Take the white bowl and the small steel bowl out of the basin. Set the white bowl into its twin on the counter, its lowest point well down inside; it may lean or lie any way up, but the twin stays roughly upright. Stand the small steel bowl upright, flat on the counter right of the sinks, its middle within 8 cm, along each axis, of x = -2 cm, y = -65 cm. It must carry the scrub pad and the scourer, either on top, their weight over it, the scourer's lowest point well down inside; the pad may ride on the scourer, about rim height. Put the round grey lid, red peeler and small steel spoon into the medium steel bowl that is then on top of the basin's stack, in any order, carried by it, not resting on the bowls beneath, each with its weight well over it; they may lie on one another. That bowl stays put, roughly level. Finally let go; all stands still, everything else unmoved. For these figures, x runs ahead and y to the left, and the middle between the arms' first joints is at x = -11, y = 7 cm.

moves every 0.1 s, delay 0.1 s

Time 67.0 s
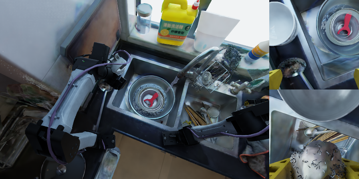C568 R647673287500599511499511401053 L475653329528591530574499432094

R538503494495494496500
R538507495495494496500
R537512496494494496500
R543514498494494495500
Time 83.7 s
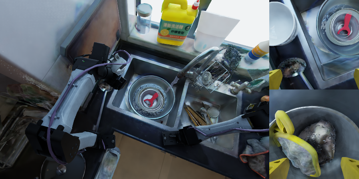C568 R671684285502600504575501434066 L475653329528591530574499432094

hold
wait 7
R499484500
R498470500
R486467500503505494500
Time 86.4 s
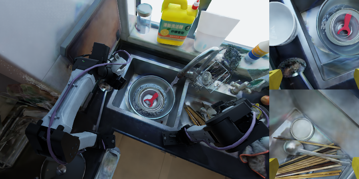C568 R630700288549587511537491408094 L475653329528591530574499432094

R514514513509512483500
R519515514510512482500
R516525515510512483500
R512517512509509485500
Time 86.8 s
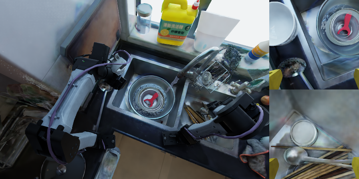C568 R629711291556582509527492404094 L475653329528591530574499432094

R515511515510509482500
R519506517510510480500
R515511517509509482500
R514507515508509483500
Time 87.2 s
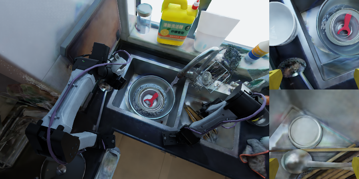C568 R628723293562578508521494402094 L475653329528591530574499432094

R518497514508508484500
R517494513508507484500
R513494510506507486500
R507498508504506488500
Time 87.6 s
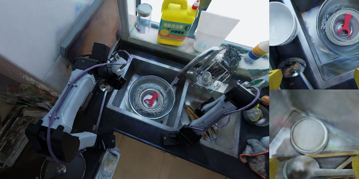C568 R629727296569572508515496401094 L475653329528591530574499432094

R506497507503505489500
R506497506503505490500
R506497504503505490500
R505498504503505491500
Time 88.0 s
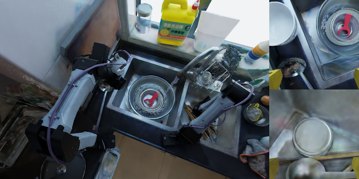C568 R629729298573568507512497401094 L475653329528591530574499432094

R504497503502505492500
R504494502502504493500
R504492501502503494500
R504493499502503495500
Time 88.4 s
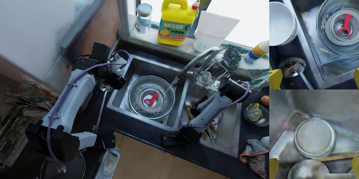C568 R630731300575566506510498401094 L475653329528591530574499432094

R503494499501502496500
R503494499501502496500
R502495499501501496500
R501497500
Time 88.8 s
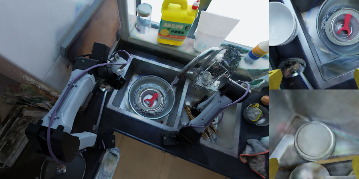C568 R631729300577564505508499400094 L475653329528591530574499432094

hold
hold
hold
hold
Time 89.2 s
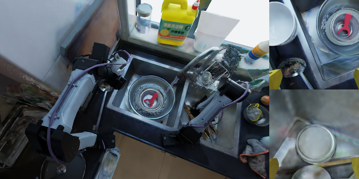C568 R631729300579561506508500400094 L475653329528591530574499432094

hold
hold
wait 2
R507502498500496497500
R514503497501492494500
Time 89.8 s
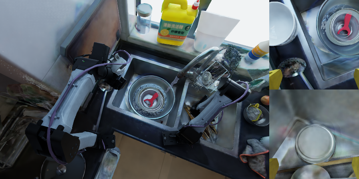C568 R631729300579561506508499400094 L475653329528591530574499432094

R519506498502491494500
R525504502504490494500
R528502511505491494500
R526504515504491495500
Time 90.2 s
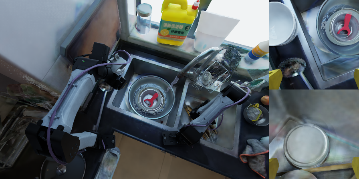C568 R635733296580559509512498401094 L475653329528591530574499432094

R521509515502493497500
R517513513500495499500
R513516509499497504500
R510519505498498509500
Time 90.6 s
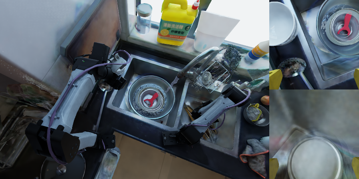C568 R641736301582556514517500401094 L475653329528591530574499432094

R505518501498498509500
R503514500499498507500
R502508501500498505500
R502505501500499503500
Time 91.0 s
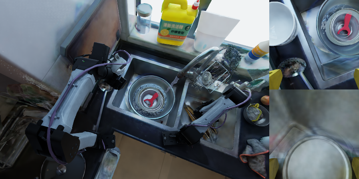C568 R643740301578561513518498402094 L475653329528591530574499432094

R502504501
R503502501
R503501501501499501495
R503501501501499501495
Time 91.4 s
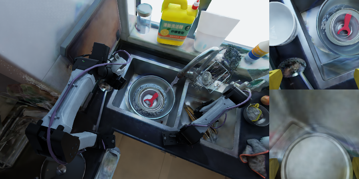C568 R642741301577562513518498402093 L475653329528591530574499432094

R502501501501499501492
R502501501501499501492
R501500501501499500492
R500500501501499500495
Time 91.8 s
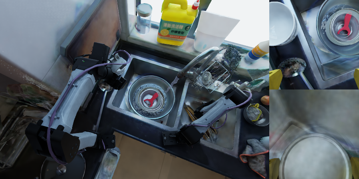C568 R643741301577562513518498402088 L475653329528591530574499432094

R501500501500499500495
R502499505500500500506
R504498509
R504496508501500498500
R505494508501500496500
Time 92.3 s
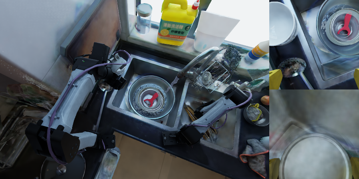C568 R643741301577562513518498402088 L475653329528591530574499432094

R505492506501500496500
R505490506501500497500
R505485506502501494500
R505480505502501492500
R505473506502501488500
R506467506503501485500
R507469506503501486500
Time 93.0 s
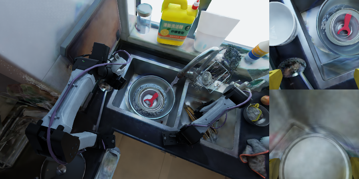C568 R643740302578561514519498402088 L475653329528591530574499432094

R508475505503501488500
R508480505502502491500
R506483504502502493500
R506484503502502493500
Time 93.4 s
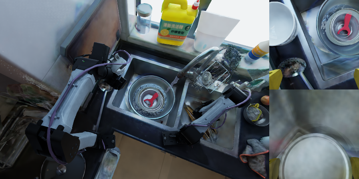C568 R643737302581556516520499402088 L475653329528591530574499432094

R506484503502502493500
R506486503502502494500
R506489502501502495500
R505491501501502496500
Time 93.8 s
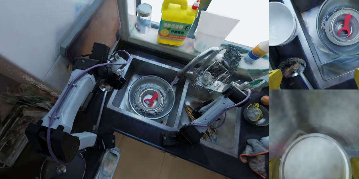C568 R643735303583554516520499402088 L475653329528591530574499432094

R505493500501502497500
R505494500
R504495500
R503497500
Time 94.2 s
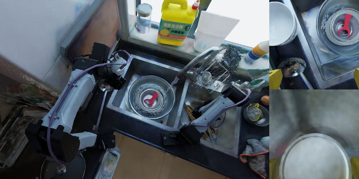C568 R643734303584552516519499402088 L475653329528591530574499432094

R502498500
hold
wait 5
R487496497500503504500
R474492494499506507500
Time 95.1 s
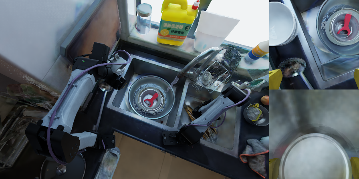C568 R644733304584552515519499402088 L475653329528591530574499432094

R462490490499508511500
R450499487498508517500
R453513486496506519500
R457516479497502523500
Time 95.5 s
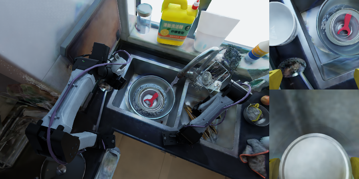C568 R638723303585552511511503401088 L475653329528591530574499432094

R459514473498499526500
R450499474500494528500
R442489478502490529500
R433483493501489525500
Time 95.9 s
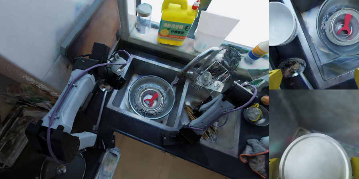C568 R630716298578562511508507401088 L475653329528591530574499432094

R427483502497489522500
R422488508493490518500
R419492501487492515500
R421498489482496511500
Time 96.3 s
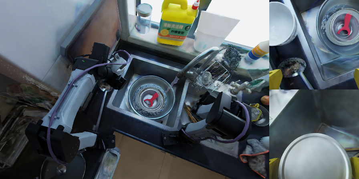C568 R614697306573562530521520404088 L475653329528591530574499432094

R427498481479499507500
R440499479479500503500
R453500476480502500500
R462502474481502498500
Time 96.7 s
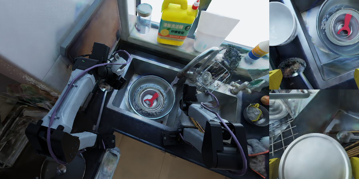C568 R591689313568564536532519407088 L475653329528591530574499432094

R476505473482503497500
R476506477483501497500
R473507482483499496500
R464506488484495495500
